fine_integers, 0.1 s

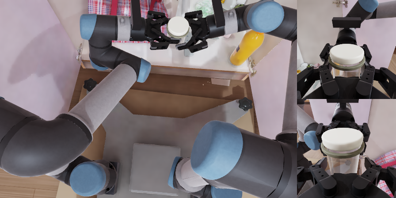R 500 -30 428, -12 93 -35, 99 13 0, 85. L 494 -22 460, 16 -97 -19, -99 -17 0, 60. Camera 50 36 1042, 32 2 -95, 8 -100 0
49982,-2964,42760,-13486,-15408,-9435,8477,49369,-2171,45962,14856,-12567,12221,6044

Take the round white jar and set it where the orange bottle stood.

49982,-2964,42761,-13496,-15404,-9445,8466,48926,4136,45222,15372,-12169,12646,2029
